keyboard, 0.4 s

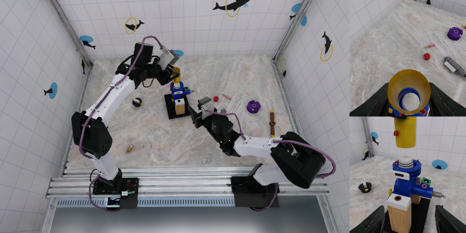R 54 754 478, -52 9 85, 85 1 52, 51. L -30 665 595, 71 55 44, 53 0 -85, 39. Camera 945, -4 87 49, 100 4 0

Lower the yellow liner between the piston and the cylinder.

R> a30 f21 s11 k15 e6 j22 x1 L> a15 f1 s27 k21 q11 l11 x11
